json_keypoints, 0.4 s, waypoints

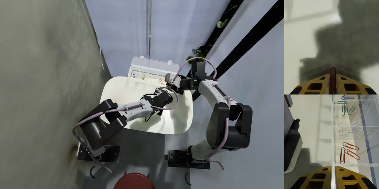R 368 -111 94, 24 70 -68, 97 -15 18, 2. L 274 -50 13, 37 -13 -92, -35 -94 0, 7. Camera 8 16 817, 38 2 -92, 7 -100 1
{"right": {"points": [338.9, -194.5, 175.1, 356.8, -109.2, 91.9, 378.5, -112.6, 96.0]}, "left": {"points": [229.7, -33.9, 123.6, 269.3, -62.4, 13.1, 278.6, -37.2, 13.2]}}

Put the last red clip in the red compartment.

{"right": {"points": [339.0, -194.4, 175.2, 357.9, -109.4, 92.0, 377.3, -112.5, 95.7]}, "left": {"points": [227.6, 16.8, 194.0, 268.6, -18.1, 86.1, 268.5, 4.4, 81.3]}}
